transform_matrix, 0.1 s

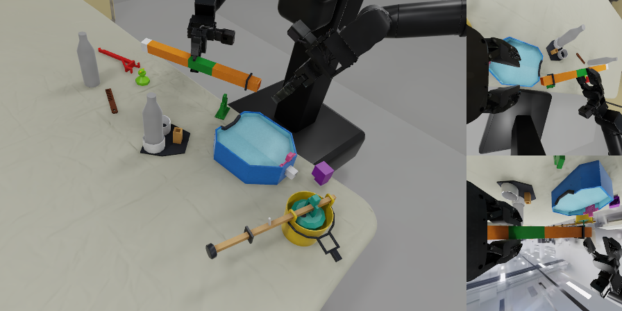R 357 -108 231, 69 72 -8, 7 4 100, 33. L 248 186 252, 9 -50 -86, -97 -26 4, 51. Camera 989 687 865, -52 -46 -72, -75 65 13
right matrix: -0.721 0.073 0.689 0.357 0.693 0.045 0.720 -0.108 0.022 0.996 -0.083 0.231; gripper: 0.033
left matrix: 0.241 -0.966 0.095 0.248 -0.826 -0.255 -0.502 0.186 0.509 0.042 -0.859 0.252; gripper: 0.051

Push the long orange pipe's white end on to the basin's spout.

right matrix: -0.678 0.084 0.731 0.329 0.735 0.035 0.677 -0.088 0.031 0.996 -0.085 0.223; gripper: 0.000
left matrix: 0.209 -0.976 0.061 0.273 -0.875 -0.215 -0.434 0.199 0.437 0.037 -0.899 0.280; gripper: 0.052
